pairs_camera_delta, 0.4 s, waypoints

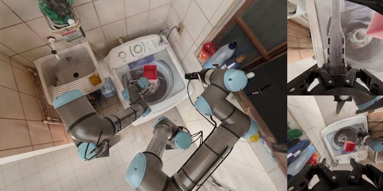R 288 -121 749, -10 -23 97, -99 10 -8, 88. L -64 11 1145, -21 32 92, 92 -25 29, 80. Camera 993, 5 -25 -97

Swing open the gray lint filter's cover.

L: position x=+0 y=-1 z=-4 rotation rx=-0.1 ry=+0.0 rz=-0.1 grip=-56
